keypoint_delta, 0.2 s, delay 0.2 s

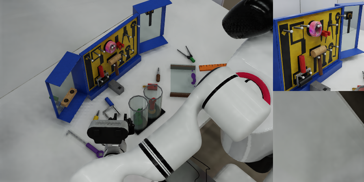R 393 958 846, -57 82 0, 6 4 -100, 22. L -47 900 580, 4 42 91, 100 0 -4, 22. Camera 1050, 0 80 60, 100 0 0

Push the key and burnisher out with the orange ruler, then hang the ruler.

R414451502492494475501500522 L500500500504500500495500500
